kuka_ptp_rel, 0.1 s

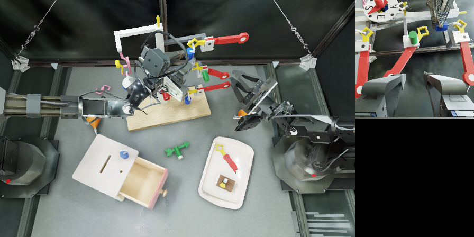R joints -29 -28 76 18 -54 -96, 206 -209 230, 68 73 6, 2 -10 99, 29. L joints 9 11 11 -66 -42 61, 218 -68 304, 71 -70 -2, 70 71 5, 22. Camera -196 -27 821, 42 -2 -91, -2 -100 1

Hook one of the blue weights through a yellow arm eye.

R: GRIP(29.1)
L: PTP_REL {A1 -0.19, A2 0.13, A3 -0.12, A4 -0.13, A5 -0.20, A6 -1.15}
L: GRIP(7.5)
